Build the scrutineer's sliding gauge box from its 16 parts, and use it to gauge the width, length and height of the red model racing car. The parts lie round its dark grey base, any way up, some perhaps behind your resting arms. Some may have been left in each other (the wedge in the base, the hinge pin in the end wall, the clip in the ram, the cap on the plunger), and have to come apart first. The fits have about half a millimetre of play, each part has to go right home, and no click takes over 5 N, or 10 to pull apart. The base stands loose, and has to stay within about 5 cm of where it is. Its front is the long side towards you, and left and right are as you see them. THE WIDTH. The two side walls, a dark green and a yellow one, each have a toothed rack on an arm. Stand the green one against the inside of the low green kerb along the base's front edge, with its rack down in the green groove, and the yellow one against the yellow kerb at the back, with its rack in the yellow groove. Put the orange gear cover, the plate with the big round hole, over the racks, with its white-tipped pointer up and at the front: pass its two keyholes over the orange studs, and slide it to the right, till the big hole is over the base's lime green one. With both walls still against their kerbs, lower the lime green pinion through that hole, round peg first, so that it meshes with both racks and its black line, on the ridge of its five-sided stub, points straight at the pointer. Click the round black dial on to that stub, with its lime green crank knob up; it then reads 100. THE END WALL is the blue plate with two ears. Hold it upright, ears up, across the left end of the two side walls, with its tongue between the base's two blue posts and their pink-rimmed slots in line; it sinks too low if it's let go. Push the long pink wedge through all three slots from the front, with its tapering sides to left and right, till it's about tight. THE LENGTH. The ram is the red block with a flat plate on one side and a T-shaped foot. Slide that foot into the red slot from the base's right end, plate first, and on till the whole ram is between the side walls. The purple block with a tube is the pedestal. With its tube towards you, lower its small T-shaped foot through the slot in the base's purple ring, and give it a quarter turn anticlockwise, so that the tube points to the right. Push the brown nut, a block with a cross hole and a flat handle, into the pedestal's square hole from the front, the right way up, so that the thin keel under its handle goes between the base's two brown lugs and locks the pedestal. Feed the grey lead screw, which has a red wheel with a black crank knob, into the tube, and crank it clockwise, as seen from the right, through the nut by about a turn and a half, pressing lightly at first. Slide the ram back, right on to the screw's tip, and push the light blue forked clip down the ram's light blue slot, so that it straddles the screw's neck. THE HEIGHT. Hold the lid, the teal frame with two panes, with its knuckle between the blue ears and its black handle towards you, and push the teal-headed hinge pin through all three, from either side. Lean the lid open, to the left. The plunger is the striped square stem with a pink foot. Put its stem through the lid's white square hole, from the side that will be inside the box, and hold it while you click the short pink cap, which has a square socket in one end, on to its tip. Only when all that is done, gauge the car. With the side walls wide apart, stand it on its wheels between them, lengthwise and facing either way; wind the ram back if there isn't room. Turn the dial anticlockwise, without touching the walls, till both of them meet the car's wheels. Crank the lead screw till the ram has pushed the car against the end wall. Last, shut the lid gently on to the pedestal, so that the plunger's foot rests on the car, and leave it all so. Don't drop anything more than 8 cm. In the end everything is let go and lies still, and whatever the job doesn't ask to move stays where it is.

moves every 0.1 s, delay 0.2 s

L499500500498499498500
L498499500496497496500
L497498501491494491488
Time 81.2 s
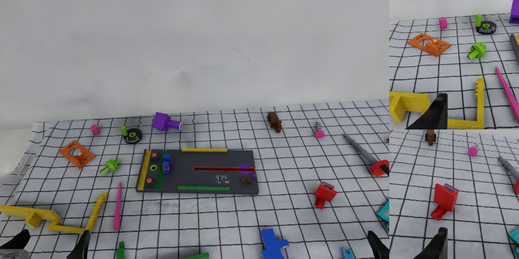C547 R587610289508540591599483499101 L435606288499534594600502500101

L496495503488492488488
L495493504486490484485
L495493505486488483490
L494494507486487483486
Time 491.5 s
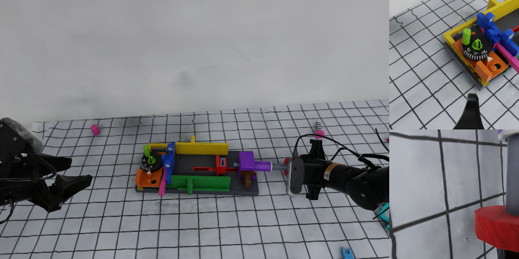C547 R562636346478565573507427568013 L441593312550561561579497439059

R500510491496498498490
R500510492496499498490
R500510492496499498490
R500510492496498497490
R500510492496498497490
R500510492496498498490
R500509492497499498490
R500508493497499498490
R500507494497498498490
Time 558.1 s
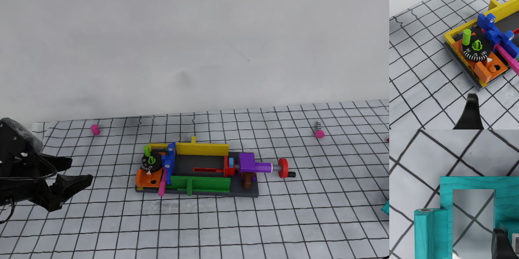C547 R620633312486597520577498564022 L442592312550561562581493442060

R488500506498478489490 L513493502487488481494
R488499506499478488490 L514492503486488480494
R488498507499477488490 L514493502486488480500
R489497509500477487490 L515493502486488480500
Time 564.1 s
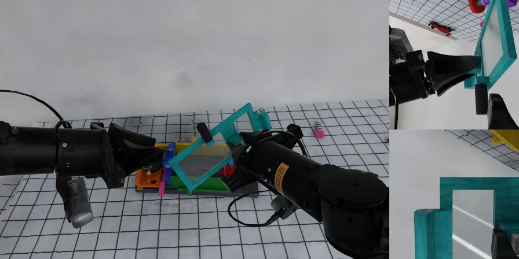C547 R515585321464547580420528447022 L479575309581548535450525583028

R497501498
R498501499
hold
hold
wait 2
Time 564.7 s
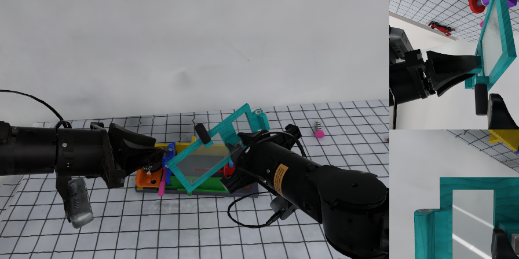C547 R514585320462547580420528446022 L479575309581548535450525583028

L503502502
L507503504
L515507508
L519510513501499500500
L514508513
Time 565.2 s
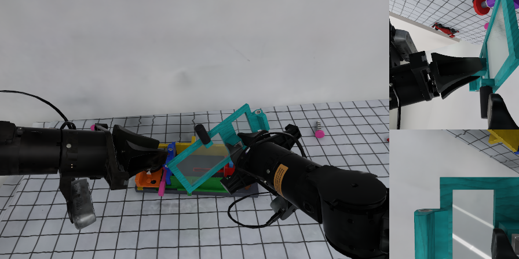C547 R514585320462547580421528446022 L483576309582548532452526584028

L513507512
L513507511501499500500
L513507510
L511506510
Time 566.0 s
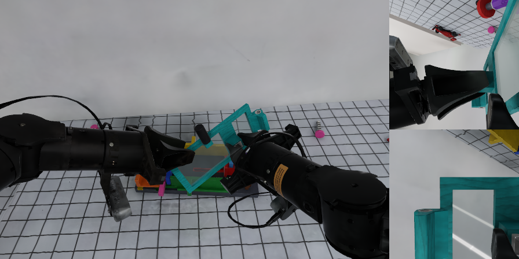C547 R514585320462547580421528446022 L492582313582548531452527584028

L504501507
L503500507
L503500506
L502499506
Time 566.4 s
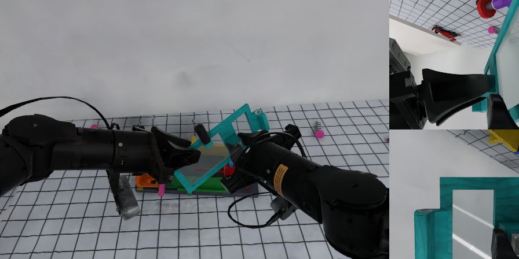C547 R514585320462547580421528446022 L493583314582548531452527584028

L500499505
L499498505
L498498504
L498498504502499500472
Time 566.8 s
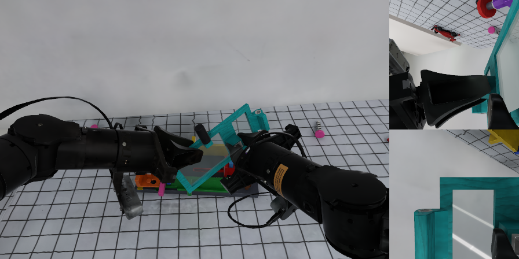C547 R514585320462547580421528446022 L494583314582548532452527584028

L499498504502499500472
L499499504501499500487
L500498501501500500494
L500498501501500500494
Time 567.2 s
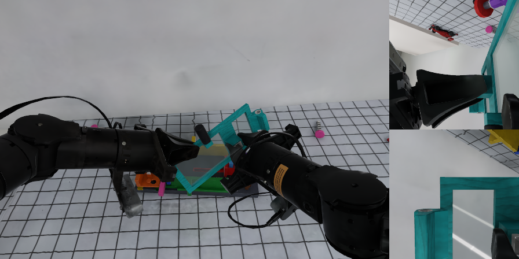C547 R514585320462547580421528446022 L494583315581548533451526583007

L500498501501500500494
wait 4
R500500500500500500514
R500500500500500500513
R500500500500500500510
hold
hold
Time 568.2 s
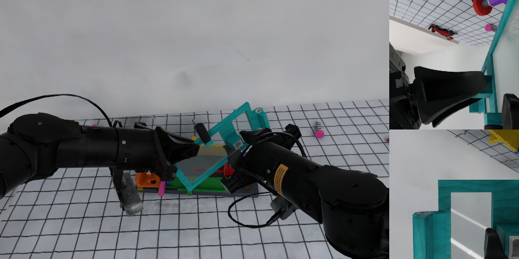C547 R514585320462547580421528446033 L494582316581548533451524584007

hold
R501499497
R502498495
R506494489
R508493484
R509496487
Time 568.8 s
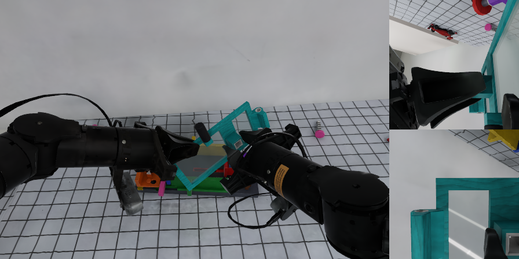C547 R514584319461546580421528445033 L494582316581548533451524584007

R510497489
R510498489
R510498489
R509499491
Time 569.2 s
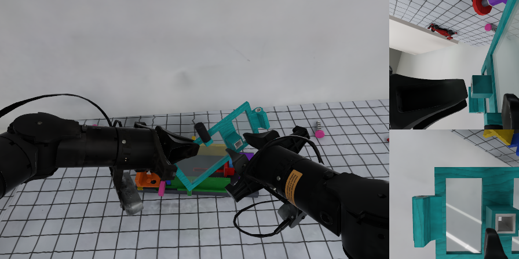C547 R515581314460545580422528445033 L494582316581548533451525584007

R509500492
R508501494
R508501494
R508501494
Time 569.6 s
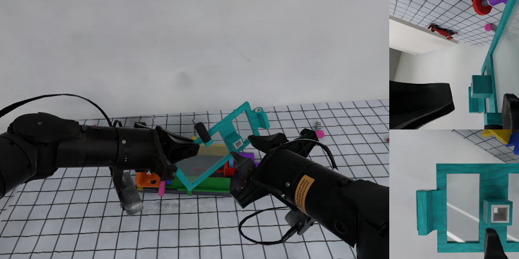C547 R517579312460545580421528445033 L494582316581548533451525584007

R507501494
R506502496
R506503498
R505503499
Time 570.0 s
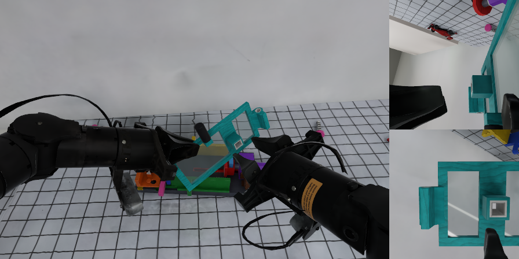C547 R517579311460545580421528445033 L494583316581548533451525584007

R505503499
R505504499
R505503500
R504503500
R502502500
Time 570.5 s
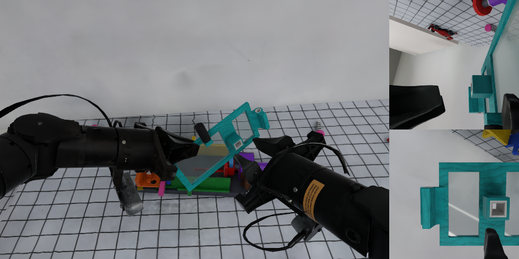C547 R518579310461546580421528445033 L494583316581548533451525584007

hold
hold
hold
hold
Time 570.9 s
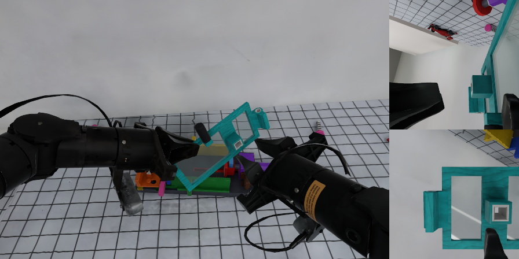C547 R519579310462546580421528446033 L494583316581548533451525584007

L500501499502502502494
L500502497504504504494
L500505495508508509494
L501507493512511513494
L501507492515514516494
L500505493516515517494
L498503496517515517494
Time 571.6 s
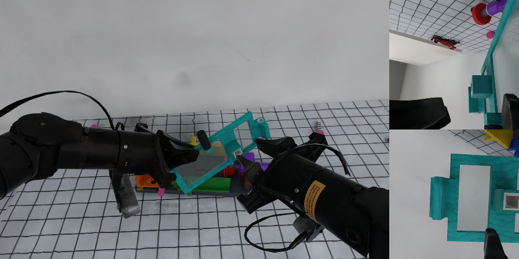C547 R519579310462546580421528446033 L494585313578555529459511590007

L497503496518515517494
L496503497518515517494
L496502498518515517494
L494500500518515517494
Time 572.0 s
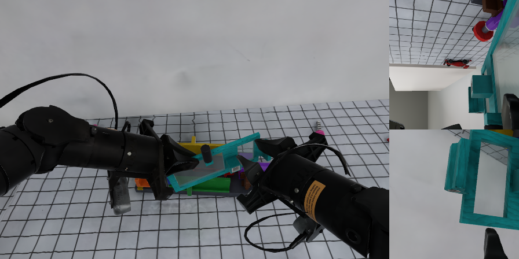C547 R519579310462546580421528446033 L493588312572564526474490596007

L494499502518515517494
L493498503519515517494
L493498504519515517494
L492497505519515517494
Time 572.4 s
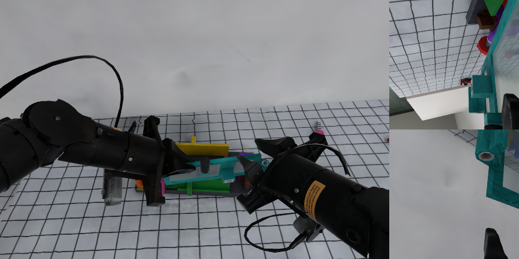C547 R519579310462546580421528446033 L492588311565571526491473596007

L491495506519514517494
L491494507519514517494
L490493508519514517494
L490491510519515517494
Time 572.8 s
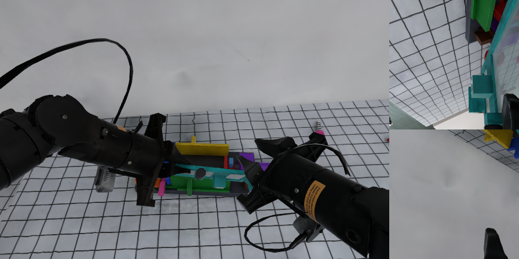C547 R519579310462546580421528446033 L489589312555578529514457589007

L490490511520515517494
L490491512519515517494
L490492513519514517494
L490492515519514518494
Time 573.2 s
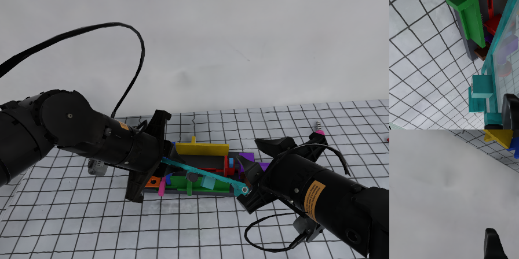C547 R519579310462546580421528446033 L487589314548582532534449579007

L490493516518514518494
L491492518518514519494
L491492519517514519494
L492492520517515519494
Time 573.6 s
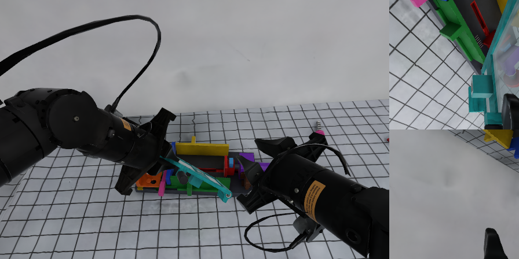C547 R519579310462546580421528446033 L484587317537584540557446562007

L492493520517515520494
L492491520517515520494
L493489521517514520494
L494487522517514520494
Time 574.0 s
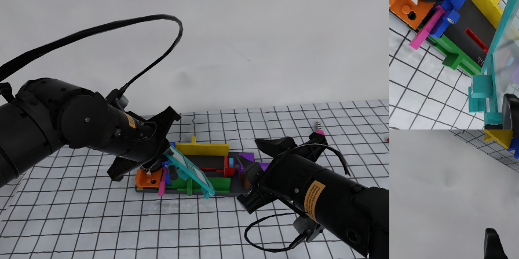C547 R519579310462546580421528446033 L482587320528585545574451546007

L495486522517514520494
L495484522516514520494
L496483522516514520494
L497481523517514520494
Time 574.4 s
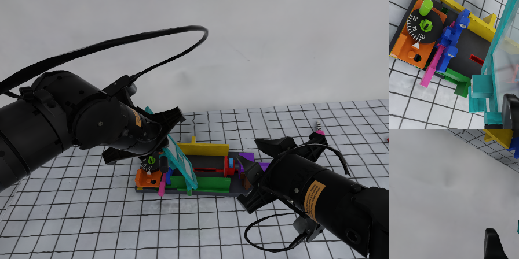C547 R519579310462546580421528446033 L480585324518582554588462528007

L497480522517514520494
L499479522516514519494
L500479520515512517494
L502480518513510514494
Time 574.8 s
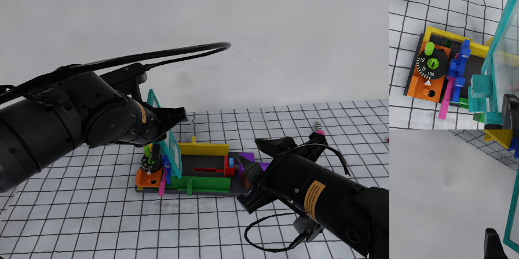C547 R519579310462546580421528446033 L479581329510578562597478511007

L502482515511508512494
L503483514510508510494
L503487511508506507494
L503490508506504504494
